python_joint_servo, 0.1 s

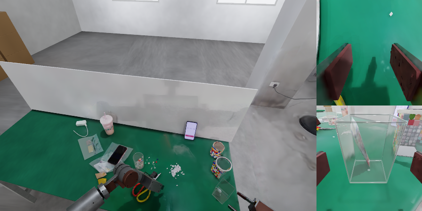R joints 83 -83 -51 -46 96 81 -134, 320 -398 69, 74 64 -20, 66 -75 0, 84. L joints -93 -100 133 -77 -19 59 -2, 401 -5 55, 9 -58 -81, -59 -69 42, 39. Torso joints 168. Base. Camera 59 -2 950, 75 0 -66, 0 -100 0
right.servo_j([1.444, -1.443, -0.890, -0.806, 1.678, 1.422, -2.331])
right.gripper.move(0.084)
left.servo_j([-1.621, -1.751, 2.325, -1.352, -0.325, 1.025, -0.035])
left.gripper.move(0.039)
torso.move(0.168)
base.move(0.000, 0.000, 0.000)

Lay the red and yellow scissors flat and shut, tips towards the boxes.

left.servo_j([-1.525, -1.755, 2.300, -1.426, -0.146, 0.929, 0.041])
left.gripper.move(0.037)
